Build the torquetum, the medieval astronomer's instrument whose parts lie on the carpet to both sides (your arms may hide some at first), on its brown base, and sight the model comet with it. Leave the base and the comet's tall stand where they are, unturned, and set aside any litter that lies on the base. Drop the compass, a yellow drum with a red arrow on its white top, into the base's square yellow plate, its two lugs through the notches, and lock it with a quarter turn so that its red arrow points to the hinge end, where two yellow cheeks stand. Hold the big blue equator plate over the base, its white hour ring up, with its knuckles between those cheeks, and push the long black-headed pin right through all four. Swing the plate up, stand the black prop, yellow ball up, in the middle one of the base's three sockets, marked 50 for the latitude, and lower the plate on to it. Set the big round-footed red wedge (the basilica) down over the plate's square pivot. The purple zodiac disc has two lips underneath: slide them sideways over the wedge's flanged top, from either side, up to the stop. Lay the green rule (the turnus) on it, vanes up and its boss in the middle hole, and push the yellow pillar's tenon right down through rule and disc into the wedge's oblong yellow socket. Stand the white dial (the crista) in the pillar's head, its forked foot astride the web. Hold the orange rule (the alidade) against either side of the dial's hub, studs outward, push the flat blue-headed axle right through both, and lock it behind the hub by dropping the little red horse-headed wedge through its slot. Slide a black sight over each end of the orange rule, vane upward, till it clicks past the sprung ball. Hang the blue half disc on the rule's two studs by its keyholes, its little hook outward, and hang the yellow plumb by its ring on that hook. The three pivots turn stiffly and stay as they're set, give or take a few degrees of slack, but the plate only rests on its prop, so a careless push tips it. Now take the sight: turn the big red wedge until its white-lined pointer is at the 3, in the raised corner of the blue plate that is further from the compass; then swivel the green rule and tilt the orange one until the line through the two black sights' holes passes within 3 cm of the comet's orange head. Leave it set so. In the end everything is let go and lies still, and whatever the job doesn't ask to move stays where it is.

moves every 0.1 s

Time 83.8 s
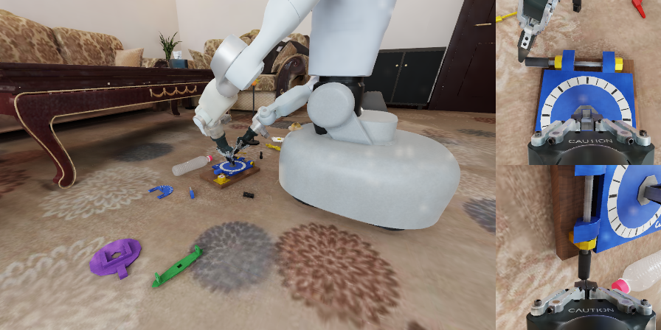C524 R476609528433574497442446439002e604505535 L481606492531589533574499433014e495495395

R508504487
R507505487
R507506487499497499500
R506506487499497499500
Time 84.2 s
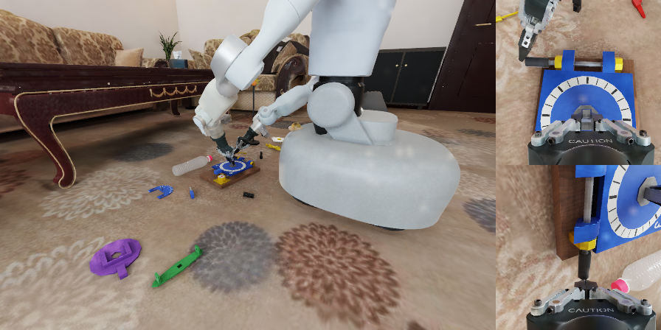C524 R476608528433574497442446439002e604505535 L481606492531589533574499433014e495495395

R506506487498498498500
R506506487498498498500
R506506487498498498500
R506506487
R506506487
R504506489
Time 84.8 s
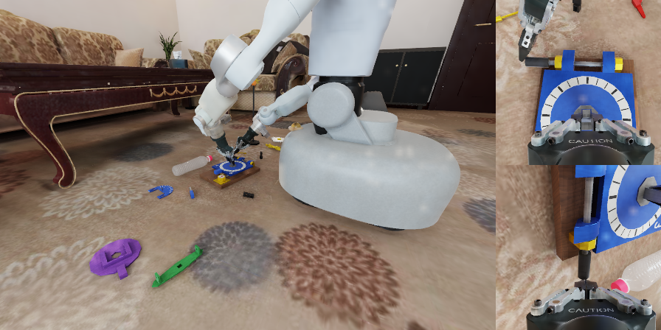C524 R476608528433574497442446439002e604505535 L481606492531589533574499433014e495495395

R502506491
R500506493
R501505492
R500500500500500500500
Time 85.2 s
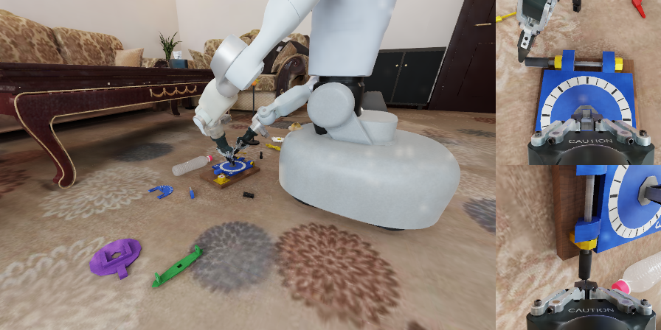C524 R476609528434575496442446439002e603505536 L481606492531589533574499433014e495495396

hold
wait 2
L499502500502500499490
L499503500503500497490
L499503500502499498490
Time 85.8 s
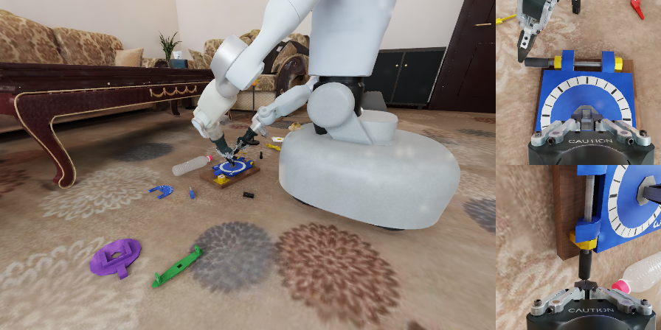C524 R476609528434575496442446439002e603505536 L481606492533588535574499433014e495495396

L499501500
hold
hold
L500500500500499500514
L500500500500499500507
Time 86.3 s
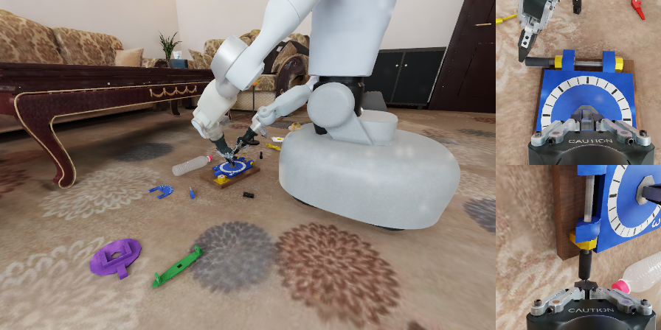C524 R476609528434575496442446439002e603505536 L480606492533587536574500433018e495495396

L500500500500500500505
L502502498
L502502498
L502502498
L502502498
L502502498
L502501498
L502501498
L501501498
L501501498
L501501499
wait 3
R502501498
R503501496
